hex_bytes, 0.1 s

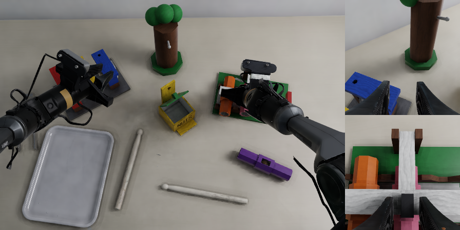R 214 777 415, 11 83 55, 98 0 -20, 26. L -177 692 434, 51 44 74, 81 5 -59, 27. Camera 856, 0 91 41, 100 0 0

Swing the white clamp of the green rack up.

8008008008078057F4BA0800800800800800800B48
